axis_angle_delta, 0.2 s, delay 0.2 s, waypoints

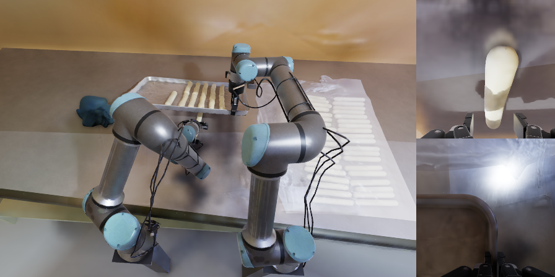R 589 -81 213, -30 1 -96, -95 4 30, 9. L 646 100 45, 77 -10 -63, 12 99 -1, 53. Camera -181 15 1080, 57 2 -82, 6 -100 2

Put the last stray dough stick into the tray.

right position: 0.0 0.0 0.0; gripper: 0.0
left position: 1.5 0.2 -2.0; rotation: 0.30 0.94 0.15 0.9; gripper: 5.3
